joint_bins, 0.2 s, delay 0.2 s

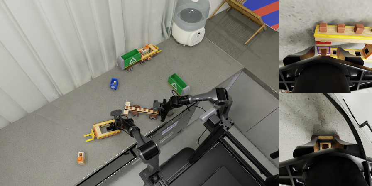R joints 52 104 -75 -9 45 13, 277 21 57, 26 27 -93, -72 70 0, 31. L joints -5 93 -54 26 29 -12, 380 320 42, 51 11 -85, 17 96 23, 52. Camera -135 486 1302, 43 -30 -85, -58 -81 0

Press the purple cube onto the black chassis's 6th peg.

128 128 128 128 128 128 0 128 128 128 128 128 129 155
